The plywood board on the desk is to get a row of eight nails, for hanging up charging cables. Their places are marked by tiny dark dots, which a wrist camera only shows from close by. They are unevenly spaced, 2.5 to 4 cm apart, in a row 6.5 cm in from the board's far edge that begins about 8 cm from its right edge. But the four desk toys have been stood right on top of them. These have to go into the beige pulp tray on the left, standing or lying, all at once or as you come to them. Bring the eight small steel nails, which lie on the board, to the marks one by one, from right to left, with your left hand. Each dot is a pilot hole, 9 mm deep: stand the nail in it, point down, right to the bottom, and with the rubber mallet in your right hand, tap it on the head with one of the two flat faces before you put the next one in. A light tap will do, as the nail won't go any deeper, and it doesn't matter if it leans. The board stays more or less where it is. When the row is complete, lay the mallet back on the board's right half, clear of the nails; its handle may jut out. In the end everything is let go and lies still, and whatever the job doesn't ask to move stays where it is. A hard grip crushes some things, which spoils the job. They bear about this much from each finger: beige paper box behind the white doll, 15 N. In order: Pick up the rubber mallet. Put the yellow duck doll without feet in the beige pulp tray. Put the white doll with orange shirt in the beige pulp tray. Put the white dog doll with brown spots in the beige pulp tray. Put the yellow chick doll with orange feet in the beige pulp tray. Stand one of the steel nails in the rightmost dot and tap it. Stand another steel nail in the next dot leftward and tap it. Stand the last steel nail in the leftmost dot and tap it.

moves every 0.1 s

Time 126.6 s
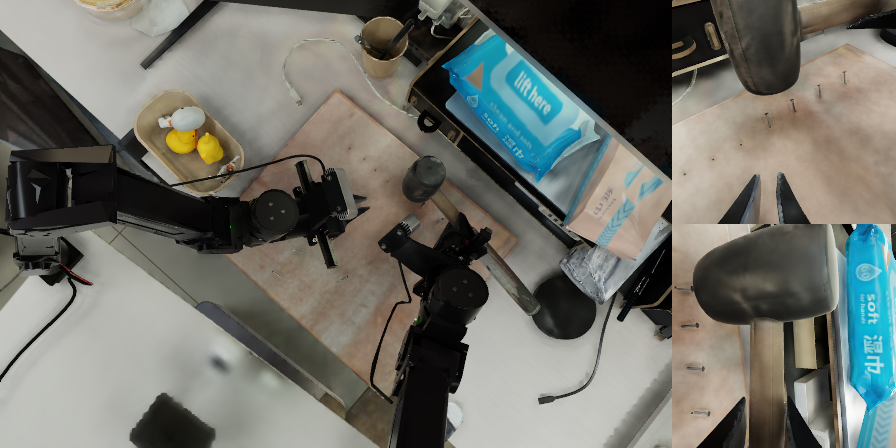C580 R542733294524551582545419538020 L509746302587540528530500405012

R495507505500497500490 L493494499
R495506506501497500490 L493495499
R495506506501497499490 L493495498
R496506505501497500490 L494496499
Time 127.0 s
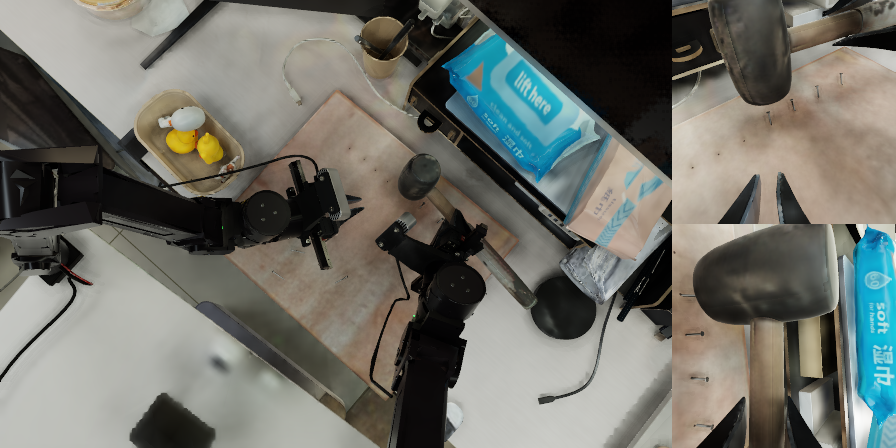C580 R542735296522551583544419538020 L507744301587540528530499405012

R497504503 L496497500
R497503501 L498499501
R498502500
R498502500
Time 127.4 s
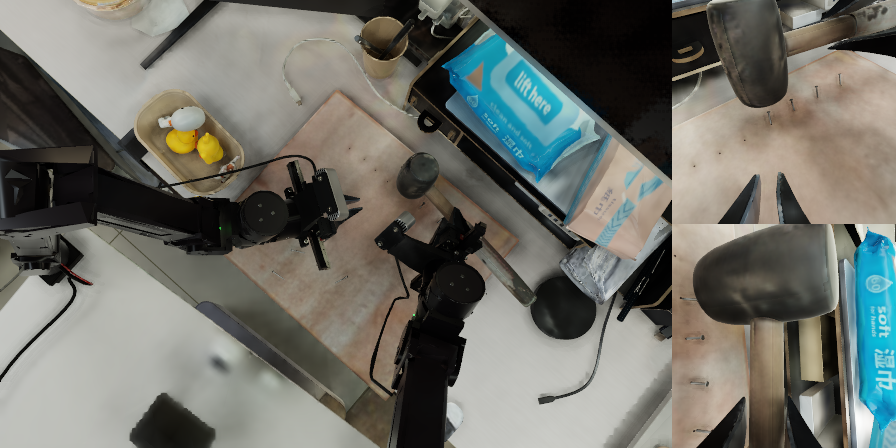C580 R541735296521551584544418538020 L506744301587540528531499405012

R498502500
R498502500
R498502500
R499502500
R499502499
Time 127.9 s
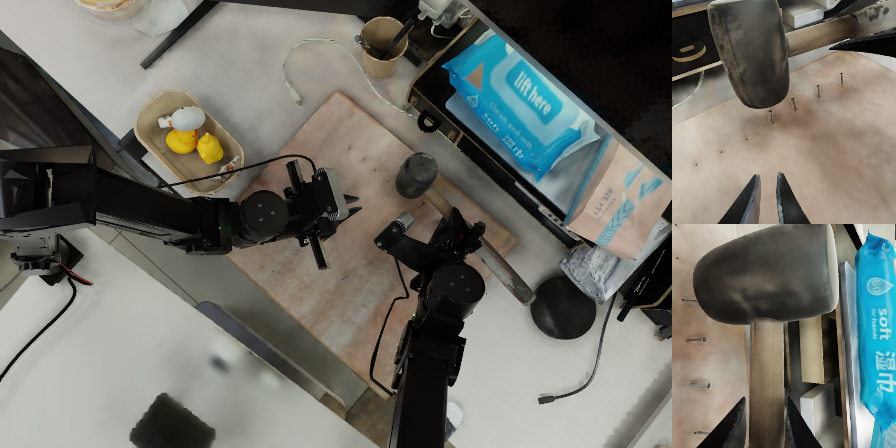C580 R541736296521551584543419538020 L506744301587540528531500405012

hold
hold
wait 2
R499514500499501498490
R498529499498503497490
